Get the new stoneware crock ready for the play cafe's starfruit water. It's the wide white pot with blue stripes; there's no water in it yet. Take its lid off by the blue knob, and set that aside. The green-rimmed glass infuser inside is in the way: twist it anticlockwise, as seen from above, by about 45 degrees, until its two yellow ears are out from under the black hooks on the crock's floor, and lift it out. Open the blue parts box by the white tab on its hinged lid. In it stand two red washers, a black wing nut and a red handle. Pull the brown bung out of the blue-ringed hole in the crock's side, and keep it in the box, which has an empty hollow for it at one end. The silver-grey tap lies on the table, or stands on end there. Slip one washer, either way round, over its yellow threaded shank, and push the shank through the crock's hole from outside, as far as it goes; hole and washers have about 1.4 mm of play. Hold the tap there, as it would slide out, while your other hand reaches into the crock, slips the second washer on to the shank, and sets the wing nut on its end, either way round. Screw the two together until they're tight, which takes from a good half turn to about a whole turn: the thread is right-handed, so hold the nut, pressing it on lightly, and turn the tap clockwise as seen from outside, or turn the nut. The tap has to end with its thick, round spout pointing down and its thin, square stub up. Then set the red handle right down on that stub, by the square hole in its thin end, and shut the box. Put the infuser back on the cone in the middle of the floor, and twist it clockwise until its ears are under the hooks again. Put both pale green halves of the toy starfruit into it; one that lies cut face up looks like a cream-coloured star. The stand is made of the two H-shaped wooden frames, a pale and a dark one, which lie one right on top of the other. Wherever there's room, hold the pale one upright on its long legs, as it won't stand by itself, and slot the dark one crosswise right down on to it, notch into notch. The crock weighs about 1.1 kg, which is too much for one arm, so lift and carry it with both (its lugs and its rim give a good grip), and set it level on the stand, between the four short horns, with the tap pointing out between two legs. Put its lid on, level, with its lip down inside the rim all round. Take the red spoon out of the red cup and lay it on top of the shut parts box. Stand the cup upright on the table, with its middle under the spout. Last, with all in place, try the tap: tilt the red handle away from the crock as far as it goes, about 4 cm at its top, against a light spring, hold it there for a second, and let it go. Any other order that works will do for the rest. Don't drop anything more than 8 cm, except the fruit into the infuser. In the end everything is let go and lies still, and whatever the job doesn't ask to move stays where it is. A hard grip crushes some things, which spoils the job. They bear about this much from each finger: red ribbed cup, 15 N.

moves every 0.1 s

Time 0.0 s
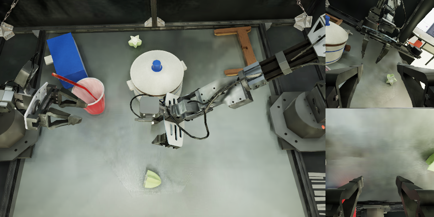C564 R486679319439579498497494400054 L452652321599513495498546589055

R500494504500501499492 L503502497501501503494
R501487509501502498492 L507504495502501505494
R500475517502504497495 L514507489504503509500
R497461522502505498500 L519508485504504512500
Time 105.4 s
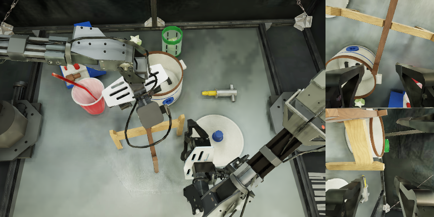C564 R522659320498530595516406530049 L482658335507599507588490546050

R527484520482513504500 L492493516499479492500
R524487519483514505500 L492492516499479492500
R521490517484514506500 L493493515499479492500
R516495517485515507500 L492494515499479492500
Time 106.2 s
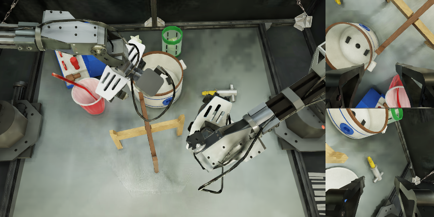C564 R532654330519565574546428551049 L477654342522597511551479584050

R504505515488517508500 L493504515497479492500
R504504515488517508500 L493510516497479491500
R503504515488518508500 L494514515497480491500
R503504515489519508500 L493517515496480491500
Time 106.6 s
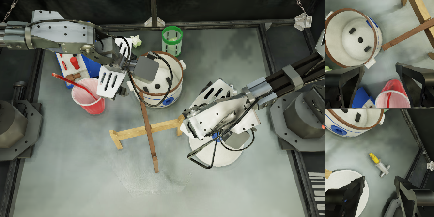C564 R533655334526577559564441549049 L475657345530594514526478594050

R503503514489519508500 L493518516496479492500
R502503513489519509500 L493519516496479492500
R502503513489519509500 L493519515495480492500
R502503513490519508500 L493518515495480491500
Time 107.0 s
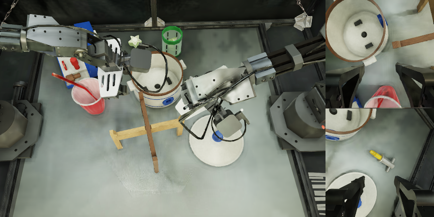C564 R534655338529586542579454540049 L474663349536592517499482598050

R502504513490519507500 L493518515495480491500
R503504513490520507500 L492519516495480492500
R502504513490520507500 L492520515494480492500
R502504513491520507500 L492520515494481493500
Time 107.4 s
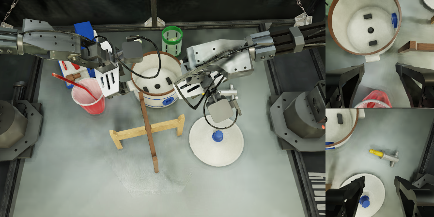C564 R534655341528593525591466524049 L472668352542589520474491596050

R503504513491520507500 L493518514494482493500
R503504513491521506500 L493515511496487495500
R503505513491521506500 L494512509497490496500
R503505513491521506500 L496508506499495498500
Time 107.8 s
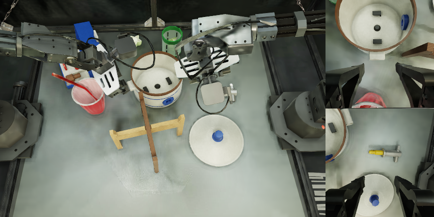C564 R533655346524597510597476504049 L471672354544587521460498591050

R503505512491521506500 L497505505
R503505512491521505500 L497505504
R503505512491522505500 L498504504
R503505512491522505500 L498503504
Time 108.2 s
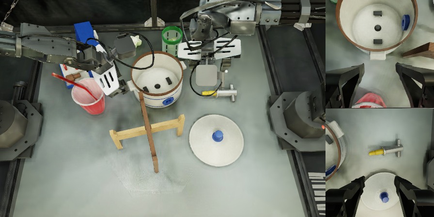C564 R533654350517598495597482482049 L470672355545587522459498591050

R502506512491522505500 L498504504
R499507513492521506500 L498504503
R496509514492521507500 L499503502
R492512515492521509500 L500502501
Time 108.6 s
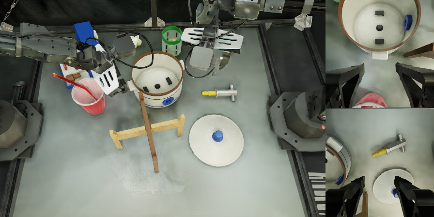C564 R532655355506599484591488460049 L470673356545587522458498591050

R490514516493521510500
R488515517493521510500
R486515517493521510500
R486516516493521509500
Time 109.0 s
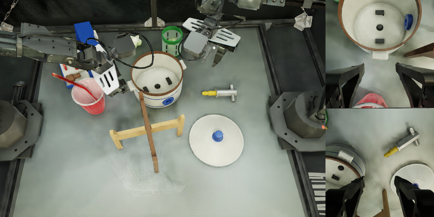C564 R527658362489597478580496440049 L470673356544587522458498591050

R486517517493522509500
R486519518492522509500
R486521518492522508500
R487521518492521508500
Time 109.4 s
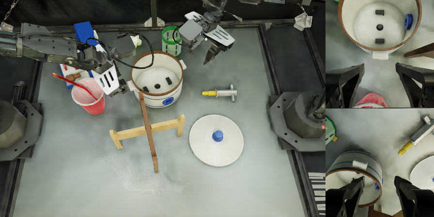C564 R521661369472593477564501423049 L470673356544587522458498591050

R488519515493519507500
R491517512494516505500
R492515510494513503500
R492515508494512502500
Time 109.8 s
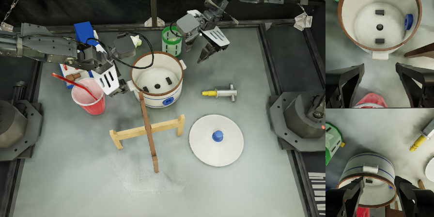C564 R518664373462590479551501414049 L470673356544587522458498591050

R493514507495511502500
R494513507495510502500
R495512506495508502500
R496512506495508502500
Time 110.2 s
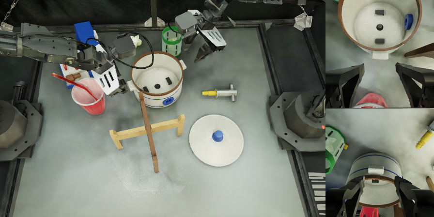C564 R516665376457588480543501410049 L470673356544587522458498591050

R496512506496509502500
R496512505496507501500
R497511503496505500500
R498509501496504499500
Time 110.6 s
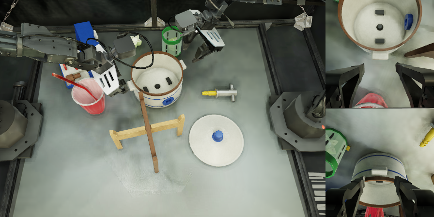C564 R515666377455587481539500408049 L470673356544587522458498591050

R498508501497503499500
R499508501497503499500
R499508501497503499500
R499506501498502499500
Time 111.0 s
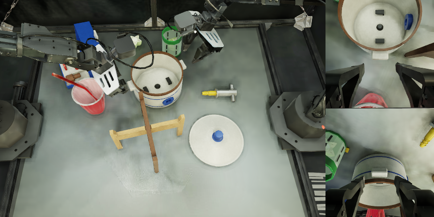C564 R515668377455587480538498407049 L470673356544587522458498591050

R499503501
hold
hold
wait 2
R498502500 L502503501
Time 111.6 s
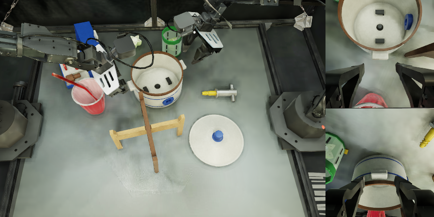C564 R515669378456587480537497407049 L470674356544587522458498591050

R496505499 L503506501
R493511497500501501500 L506511503
R492514496 L507515504
R494513493 L506512505
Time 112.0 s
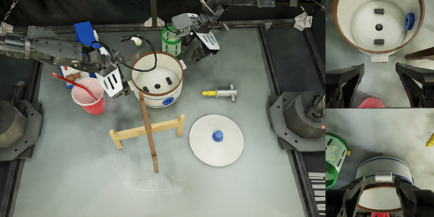C564 R513671379454587482534498406049 L472677356544587522459498591050

R495512491 L505510504
R495512491 L505508504
R496512492499497499500 L505508504
R496511491500497499500 L505506504
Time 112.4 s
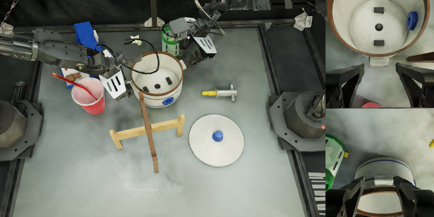C564 R511675378454587481533497406049 L473681357544587522459498591050

R496509492 L504505504
R496508492 L505504504
R497509492 L505504504
R498508492 L505502503
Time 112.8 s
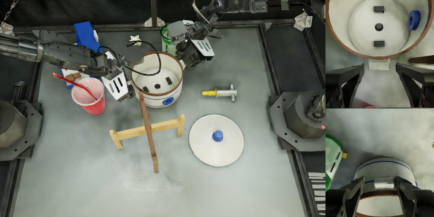C564 R510677378454587481533498406049 L474684357544587522459498591050

R499505492 L503500503
R500504493 L502498503
R500503493 L502498503
R500502493 L502498503
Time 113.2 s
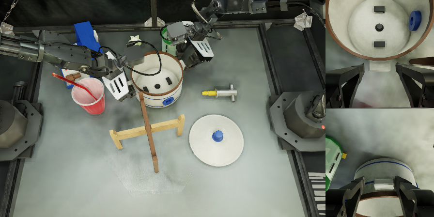C564 R510677377454587481534498406049 L474684358544587522458498591050

R500502493 L502498502
R500501495 L501498501
R500501497
hold
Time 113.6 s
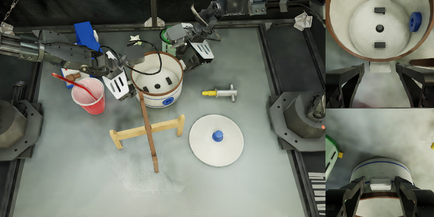C564 R510678376455587480535497407049 L475684358544587522458498591050

hold
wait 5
R501500500500500500471 L500500500500499500469
R501500500500500500471 L500500500500499500469
R500500501500500500483 L500499500500500500482
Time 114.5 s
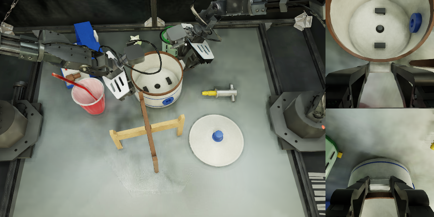C564 R510678376455587480536497407034 L475684358544587522458498591034

R500500500500500500487 L500500500500500500487
R500500501500500500487 L500500500500500500487
R500500501500500500487 L500500500500500500487
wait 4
R500497501 L500497500
R500494501 L500495500
R500486501 L500485500
R500476502 L501476500
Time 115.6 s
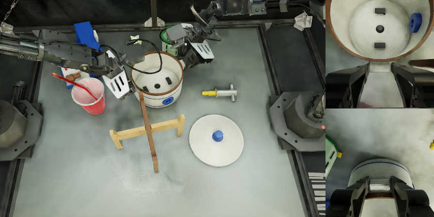C564 R510677375455587480536497407034 L475682358543587522458498591034

R501463502 L501464501
R501453502 L501455501
R500446502 L501449501
R501443502 L501446502
